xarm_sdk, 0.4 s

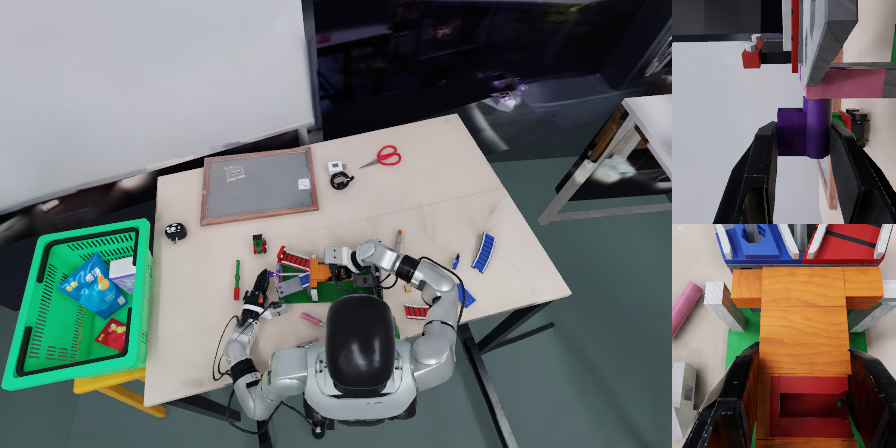R 294 74 72, -1 70 -71, 100 2 0, 44. L 289 250 79, 97 -25 1, 1 0 -100, 27. Camera -153 31 1095, 51 2 -86, -1 -100 -2
right.set_servo_cartesian([294.3, 74.0, 71.8, -179.9, -44.7, 91.0])
right.set_gripper_position(456)
left.set_servo_cartesian([288.8, 250.2, 78.7, -89.2, 0.4, -104.6])
left.set_gripper_position(279)

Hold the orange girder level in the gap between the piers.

right.set_servo_cartesian([294.0, 74.0, 71.8, -180.0, -44.9, 91.0])
right.set_gripper_position(0)
left.set_servo_cartesian([288.9, 244.8, 79.1, -89.3, 0.5, -105.2])
left.set_gripper_position(0)
